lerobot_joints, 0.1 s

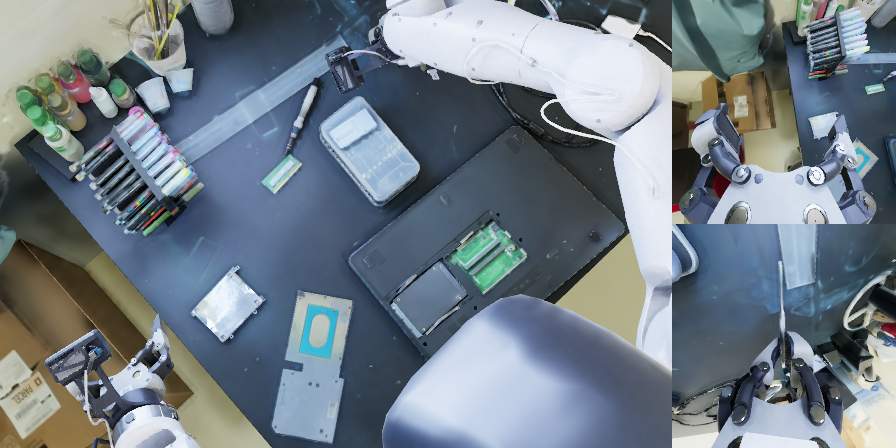R joints 5 -56 -41 -51 -34 -28 27, 583 -385 57, 33 -11 -94, 90 -26 35, 6. L joints 88 -85 -93 -126 79 -6 -65, 457 241 217, 80 -12 -59, -14 -99 1, 121. Camera 221 56 1264, 15 -14 -98, -67 -74 0
{"right_j1.pos": 4.6, "right_j2.pos": -55.8, "right_j3.pos": -40.8, "right_j4.pos": -51.4, "right_j5.pos": -34.0, "right_j6.pos": -28.1, "right_j7.pos": 27.3, "right_grip.pos": 5, "left_j1.pos": 88.4, "left_j2.pos": -85.5, "left_j3.pos": -92.7, "left_j4.pos": -126.0, "left_j5.pos": 78.8, "left_j6.pos": -6.5, "left_j7.pos": -64.9, "left_grip.pos": 100}

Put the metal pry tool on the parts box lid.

{"right_j1.pos": 4.8, "right_j2.pos": -55.5, "right_j3.pos": -40.6, "right_j4.pos": -51.6, "right_j5.pos": -33.8, "right_j6.pos": -27.6, "right_j7.pos": 27.5, "right_grip.pos": 0, "left_j1.pos": 88.4, "left_j2.pos": -85.5, "left_j3.pos": -92.7, "left_j4.pos": -126.0, "left_j5.pos": 78.8, "left_j6.pos": -6.5, "left_j7.pos": -64.9, "left_grip.pos": 100}
